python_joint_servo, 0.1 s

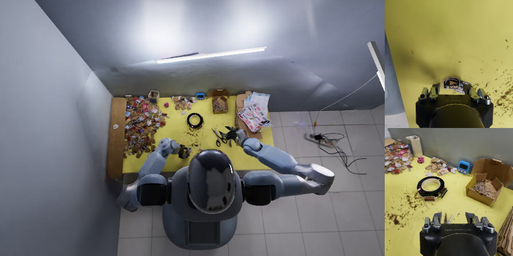R joints -46 20 -27 116 58 -15 12, 418 -171 126, 60 43 -67, 59 -81 1, 56. L joints 66 -59 -5 -109 -143 -29 -71, 276 82 12, 3 -41 -91, 100 5 1, 54. Camera -22 53 1408, 33 -1 -94, -2 -100 0
right.servo_j([-0.799, 0.344, -0.468, 2.031, 1.009, -0.269, 0.216])
right.gripper.move(0.056)
left.servo_j([1.149, -1.038, -0.082, -1.898, -2.504, -0.515, -1.242])
left.gripper.move(0.054)

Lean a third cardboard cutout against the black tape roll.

left.servo_j([1.147, -1.039, -0.081, -1.893, -2.503, -0.519, -1.246])
left.gripper.move(0.053)
